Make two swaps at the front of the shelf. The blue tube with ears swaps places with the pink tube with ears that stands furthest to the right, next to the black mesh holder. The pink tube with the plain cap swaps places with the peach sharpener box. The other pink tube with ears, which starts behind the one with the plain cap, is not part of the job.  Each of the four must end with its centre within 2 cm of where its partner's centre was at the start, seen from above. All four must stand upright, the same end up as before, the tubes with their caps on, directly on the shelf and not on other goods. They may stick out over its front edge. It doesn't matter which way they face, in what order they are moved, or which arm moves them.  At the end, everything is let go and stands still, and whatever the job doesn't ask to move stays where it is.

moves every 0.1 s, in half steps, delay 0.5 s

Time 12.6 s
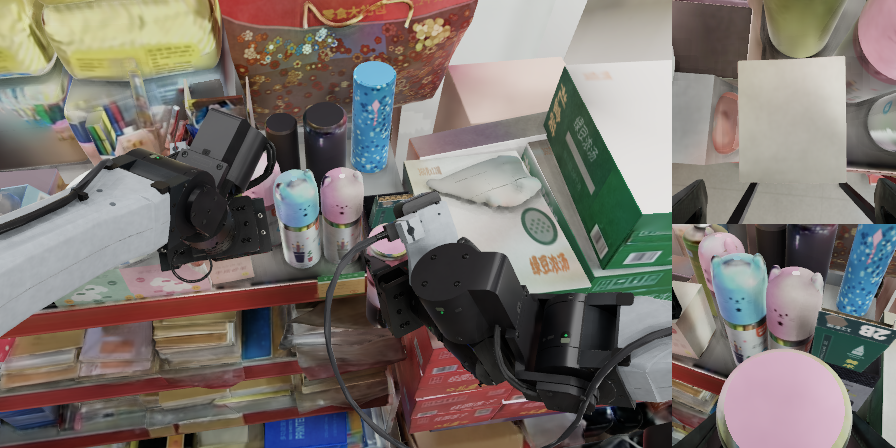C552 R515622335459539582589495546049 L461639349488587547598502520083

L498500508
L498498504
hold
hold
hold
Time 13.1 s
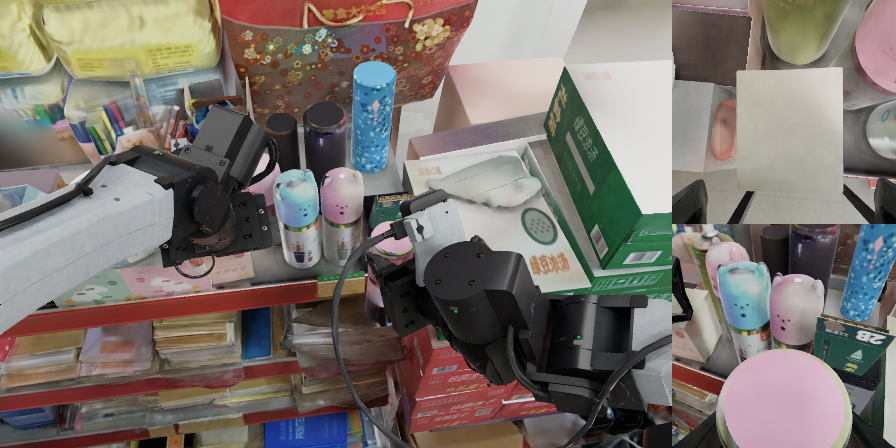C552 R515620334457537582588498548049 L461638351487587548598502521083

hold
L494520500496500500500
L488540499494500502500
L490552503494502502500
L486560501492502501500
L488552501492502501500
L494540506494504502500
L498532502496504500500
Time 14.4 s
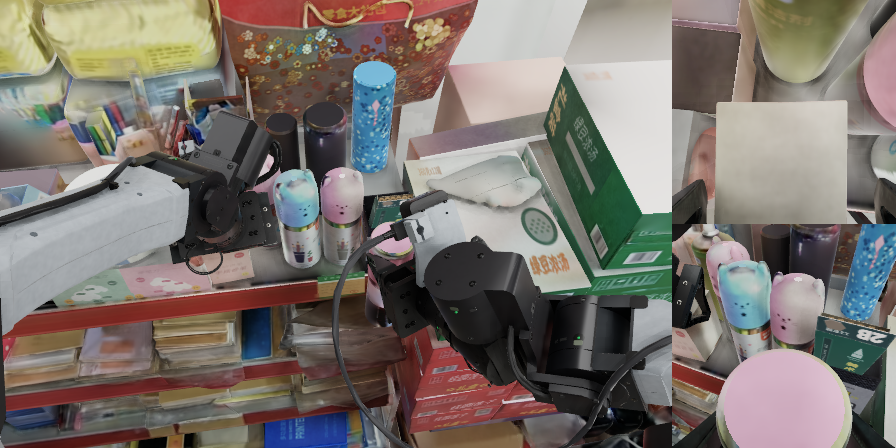C552 R515620334457538582588498548049 L462644357487585550597502523083

L493522486492504501500
L493522486492502500500
L495522486492502500500
L499516490494502500500
L500510494
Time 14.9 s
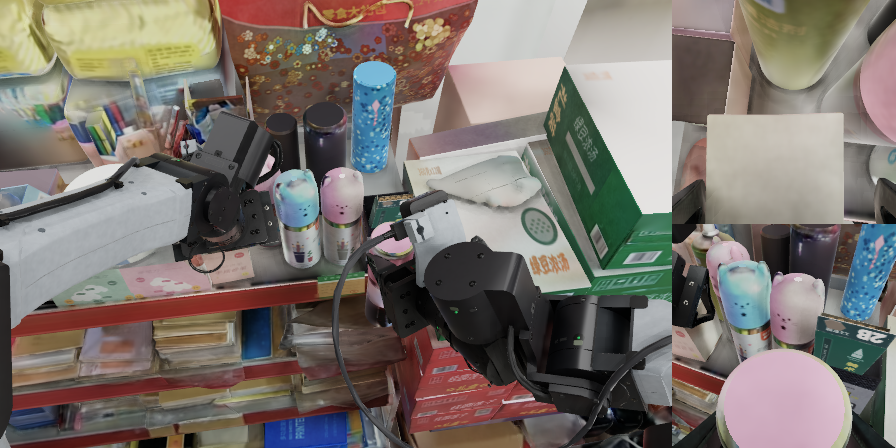C552 R515620334457538582588498548049 L462645358487585551597502522083

L500504496
hold
hold
hold
L500500500500500500469
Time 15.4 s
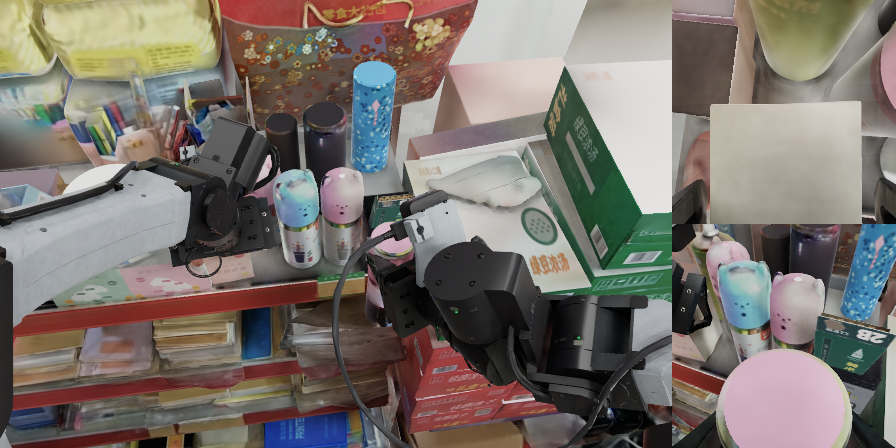C552 R515620334457538582588498548049 L461647357487586549598503521083

L500500500500500500469
L500500500500500500486
L500500500500500500493
L500500500500500500493
L500500500500500500492
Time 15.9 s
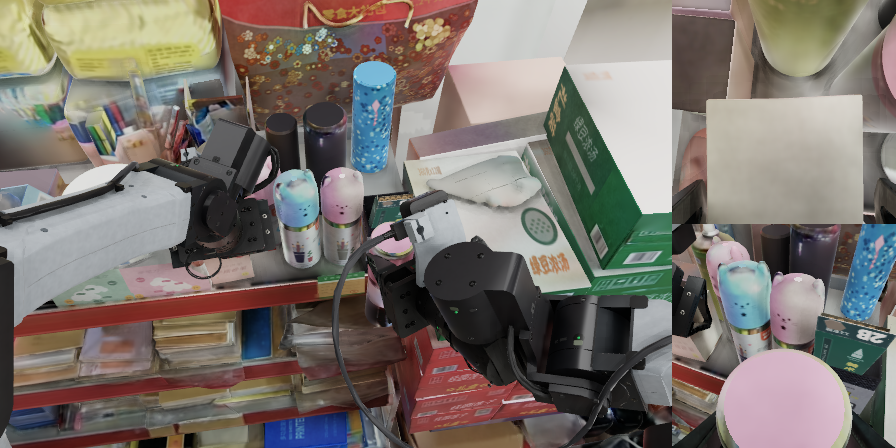C552 R515620334457538582588498548049 L461647356487587548598502521066

L508476500504500498490
L518454501508502497490
L523458485506504498490
L522460475504504500490
L534456464506506498490
L543450459508508499490
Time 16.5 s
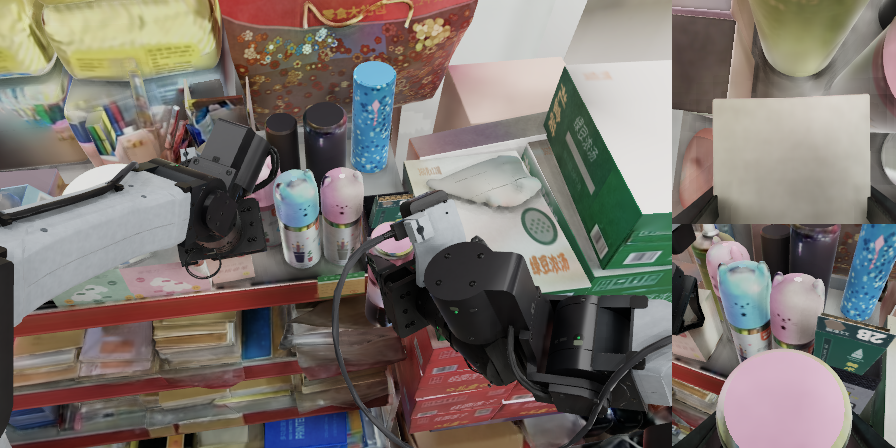C552 R515620334457538582588498548049 L461647356487587548598503521060

L541440446510508497490
L538434438512506497490
R480488505500498502490 L502428436514500495490
R459478509502498504490 L468428436514496495490
R429476520 L430440440514492497490
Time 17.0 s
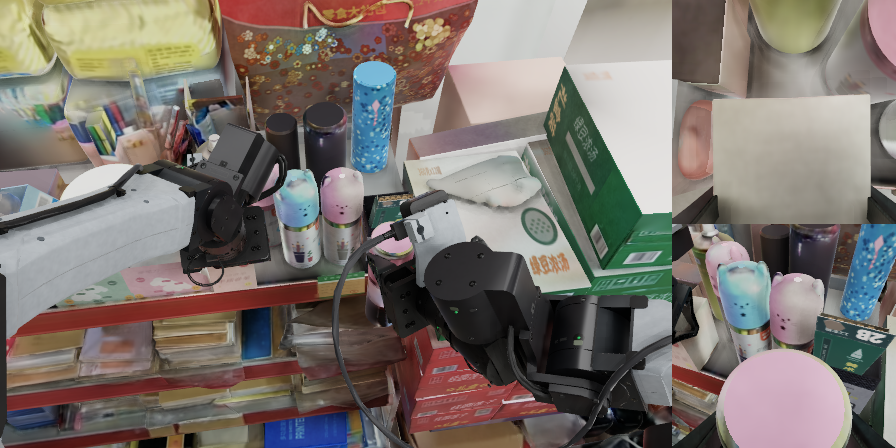C552 R515620334457538582588498547049 L464646350488589545599505516060

R410482528 L411454444512494497490
R388498535 L389468453512492497490
R371508538 L382476457510496499490
R357516541 L392480461508500499490
R353522541 L404482464506504500490
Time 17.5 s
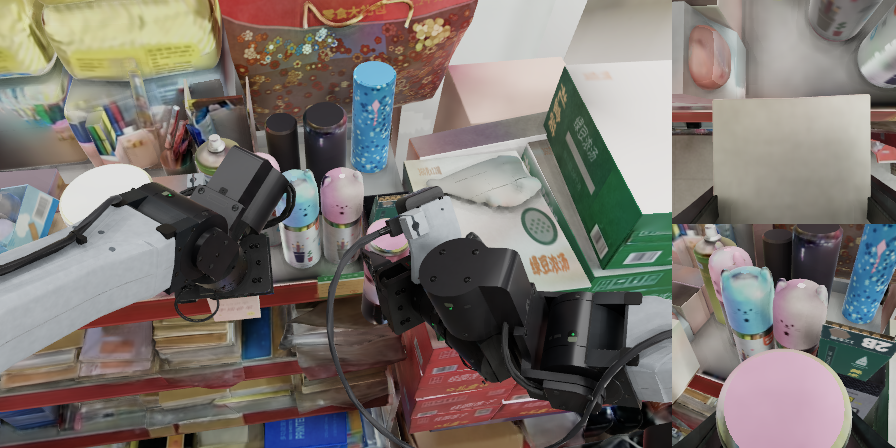C552 R511618336456536582588499547049 L464639335491589546599504512060

R367526544498500500490 L426486469506508500490
R383530545 L439488474506510500490
R407528542498500498490 L459488485504512500490
R425528541 L470488492504510500490
R450526533 L488488497504510500490
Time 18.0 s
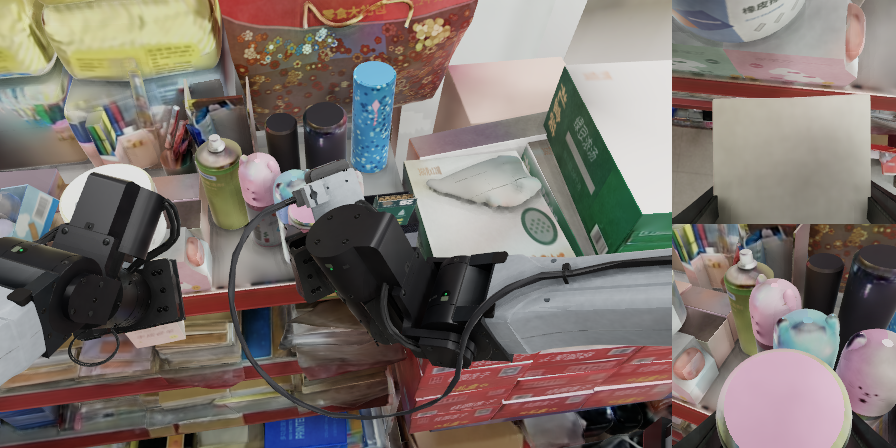C552 R486620345457536582588498547049 L438637325487587547597502523060

R464524528 L500486500506508500490
R481520521 L504484502508506500490
R487518513 L504482502508504499490
R490516507 L504482502508502499490
R488514505 L502480504508502499490
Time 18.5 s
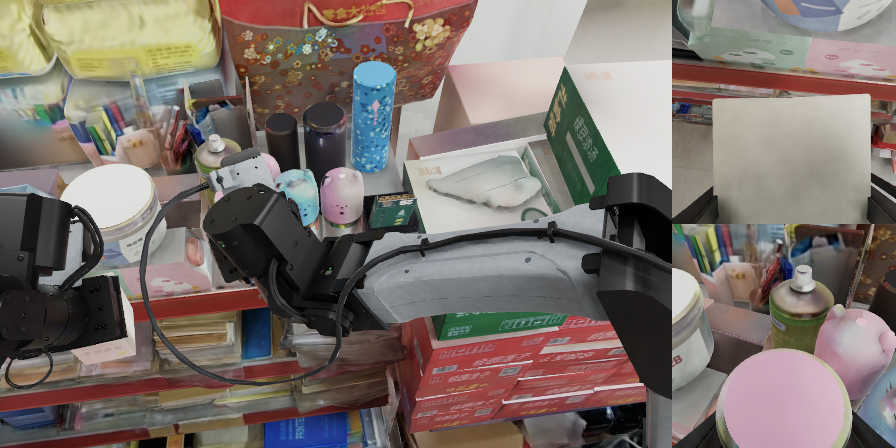C552 R467624353457536583588498547049 L427638321487588545598503522060

R490514505 L502484504506500500490
R490514505 L502490502
R492516505 L500492504
R494512504 L500494502
R496506502 L500494504
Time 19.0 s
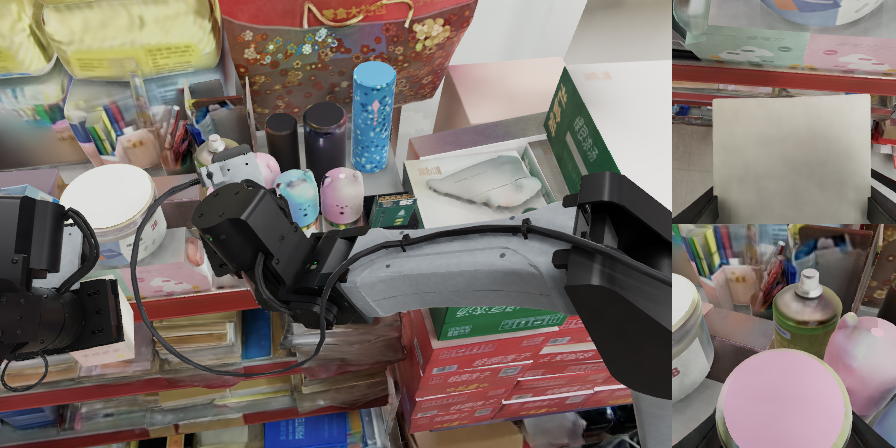C552 R466625354457536583589498546049 L428637321488588547598503519060

L502494504
L500494502
L500494502
L500494504
L500494504
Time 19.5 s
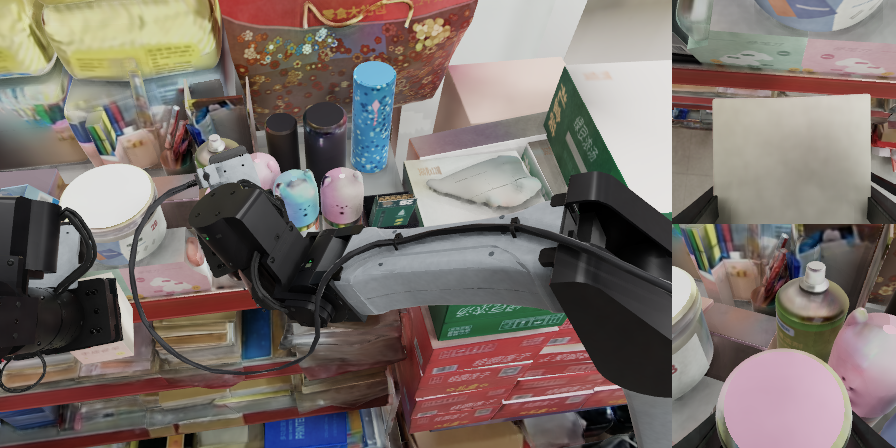C552 R465627355457538582588498547049 L427637321488587548598502519060

L500494504
L500494504
L502494504
L500496504
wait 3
R493502510
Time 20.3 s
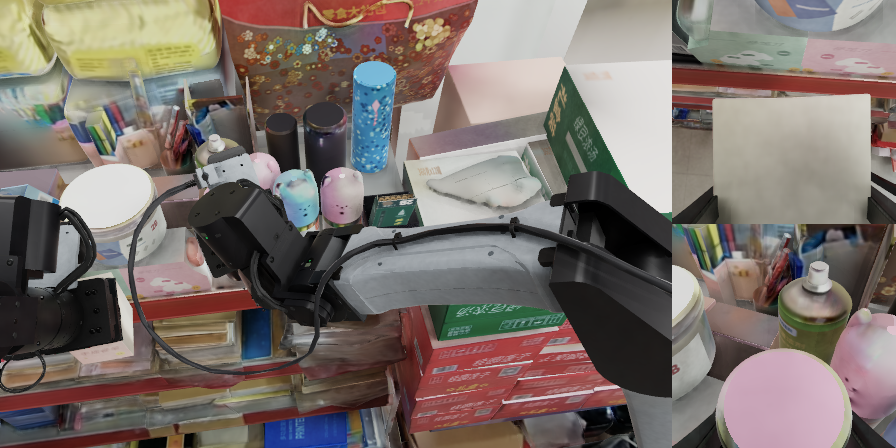C552 R465626355456538582588498548049 L428636321488587548598502519060

R487504519
R480512527
R476518527500498500490
R479522519
R479520513
R482514507
R484508503
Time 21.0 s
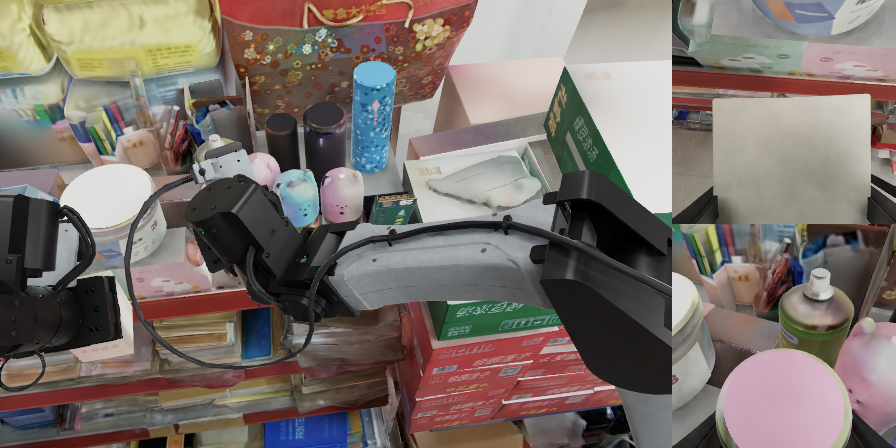C552 R463626358457537582588498547049 L428636321488587548598502520060

R490502499
R494500500
R496500498
R496500498
R496502498
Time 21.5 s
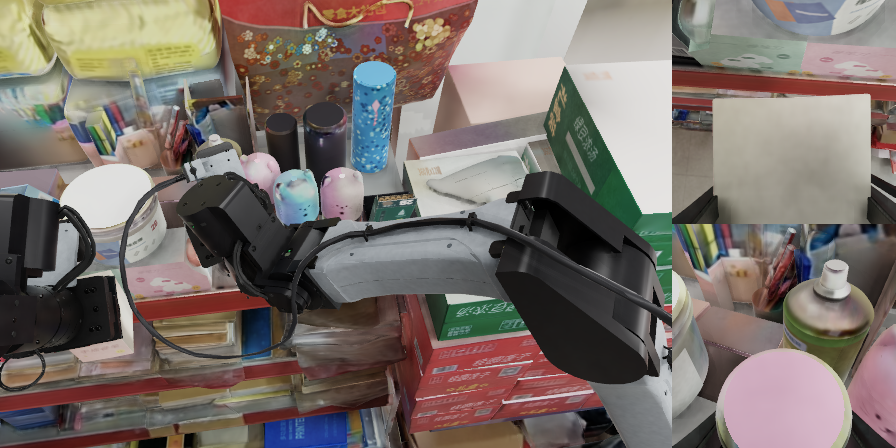C552 R460631361457538582588498547049 L428636321488587548598502520060

R496502498
R498502498
hold
hold
hold
hold
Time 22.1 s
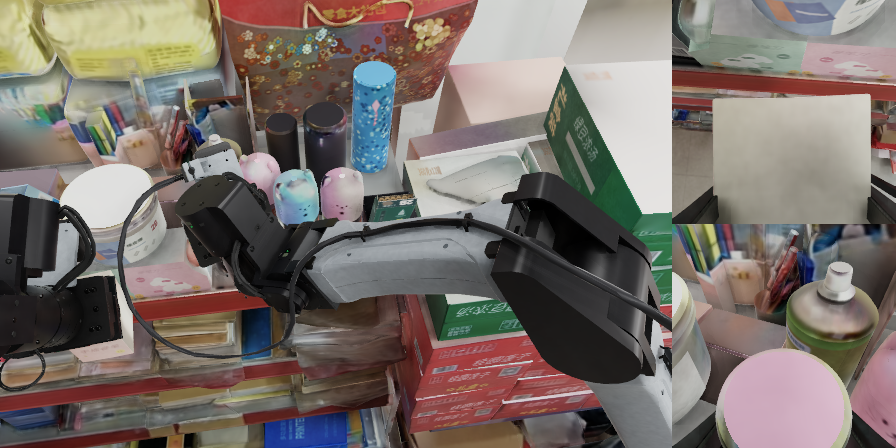C552 R459631361456537582588498548049 L428636321488587548598502520060

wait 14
R500502500498500498522
R500502500498500498522
R500502498498500498513
hold
R509498483
R520492465
R533486446496496498500
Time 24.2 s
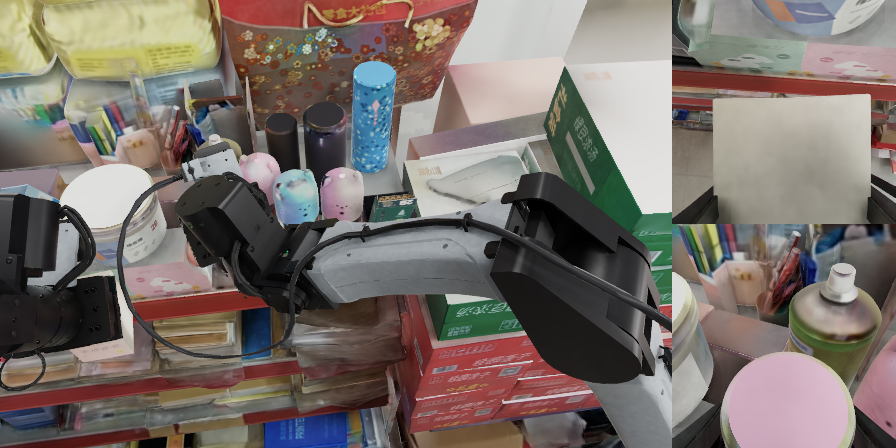C552 R459631361456537582588498548069 L428636321488587548598502520060

R537460428496494500500
R543424427490480499507
R550408433484468499507
R545392461478456497506
R533384484474444492500
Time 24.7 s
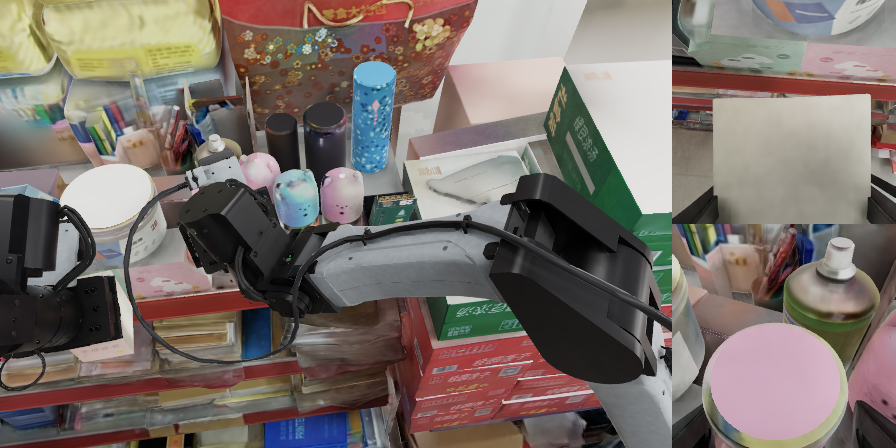C552 R462636359458542580587494549069 L428636321488587548598502520060

R533410512471440486500
R527424520473434486500
R531438518475428484500
R533448518479424483500
R532466526483424481506
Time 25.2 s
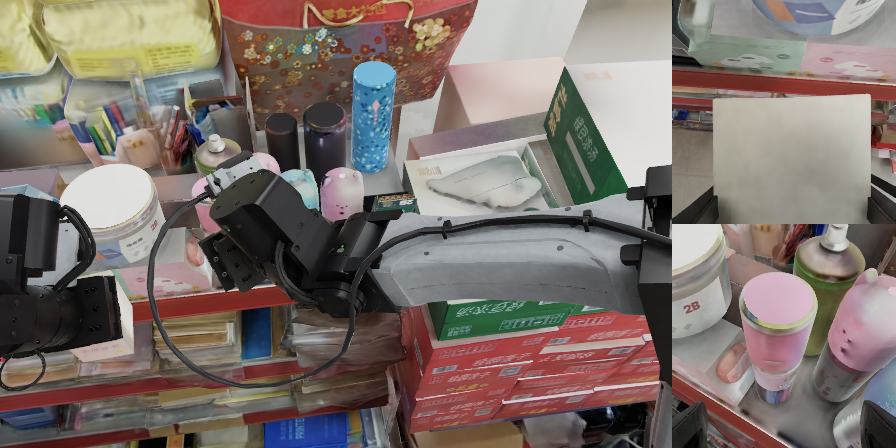C552 R474624348450558565576494564078 L428636321488587548598502520060

R532492530485424477506
R530504530489430477505
R526502534495436484500
R522502529501444488500
R522506525504452492500
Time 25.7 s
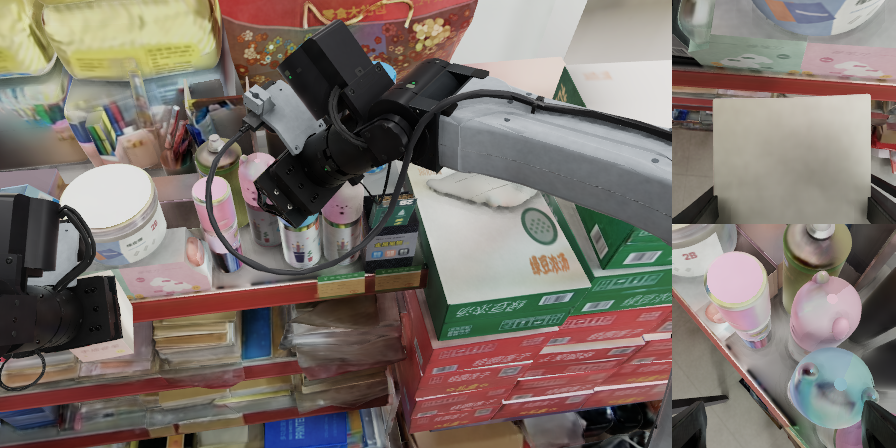C552 R487614357447579531549498587081 L428636321488587548598502520060

R509514517504464496500
R497520510502476498500
R492516501500484502500
R494510498498490502500
R496502498498494504500
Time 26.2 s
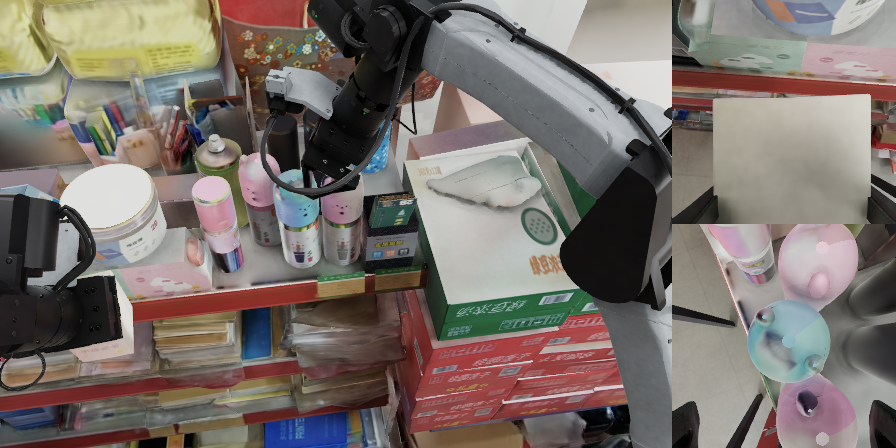C552 R496616364457590506517501599085 L428636321488587548598502520060

R496502498
R496502498
R496504498
R496504498
R498504500
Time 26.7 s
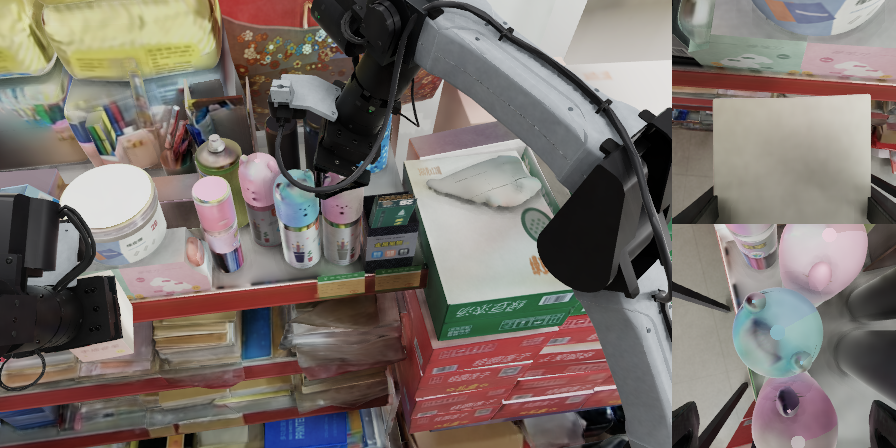C552 R497618366458591504507499600085 L428636321488587548598502520060

R500504500
R502506502
R502506502
R500504500
R500504500
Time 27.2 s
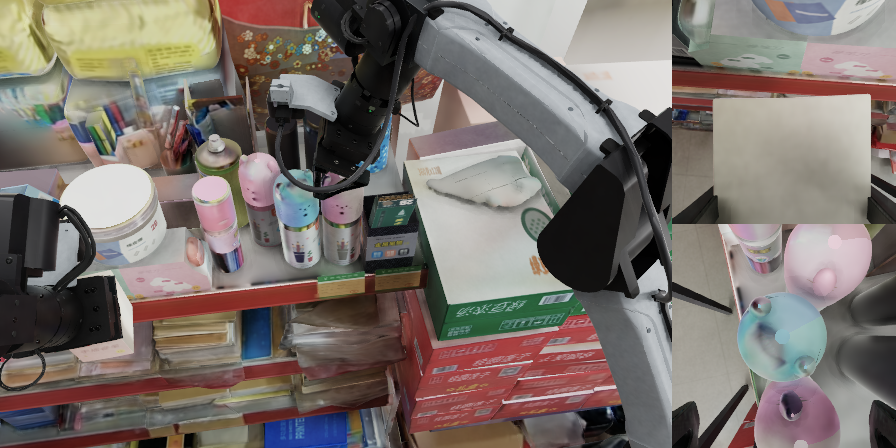C552 R496618365456590503506500600085 L428636321488587548598502520060

hold
hold
hold
hold
R486512497
R474526496502500498500
